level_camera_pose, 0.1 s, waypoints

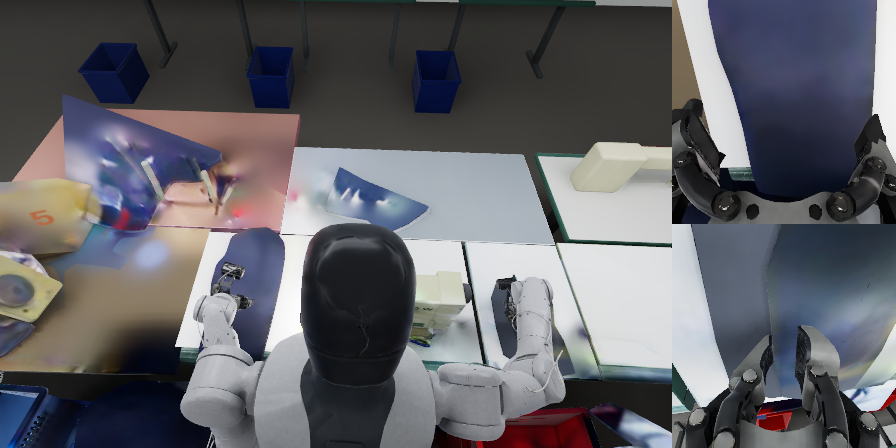R 654 1261 457, 21 98 2, 98 -21 7, 20. L -353 1147 496, -8 83 55, 96 22 -19, 120. Camera 1301, 0 82 57, 100 0 0
R663815364521598502598479507020 L412787374492583555596522481120

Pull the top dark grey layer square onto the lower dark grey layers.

R663817364521598502598479507020 L412787374493584554596521481121
